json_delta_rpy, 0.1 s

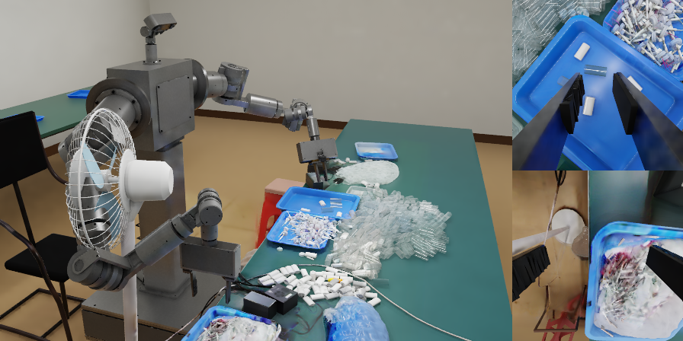R 407 -532 83, 0 -1 -100, 100 3 0, 96. L 533 330 145, 31 -35 -89, -78 -62 -3, 27. Camera 936 -1617 900, -32 88 -34, 94 34 0

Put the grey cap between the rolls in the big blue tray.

{"left": {"position": {"x": 1.1, "y": -20.2, "z": 14.5}, "rotation": {"roll": -0.7, "pitch": -1.1, "yaw": 3.7}, "grip": 0.26}}
